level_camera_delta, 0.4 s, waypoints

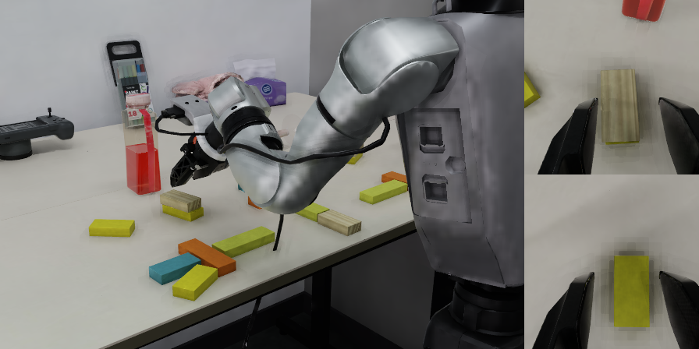R 320 337 1200, -9 83 55, 99 2 13, 41. L -113 326 900, -53 72 45, 66 1 76, 40. Camera 386, 0 34 94, 100 0 0

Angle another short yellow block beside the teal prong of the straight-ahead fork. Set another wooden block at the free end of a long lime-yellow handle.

R503502502500503499501 L494498499501498499501
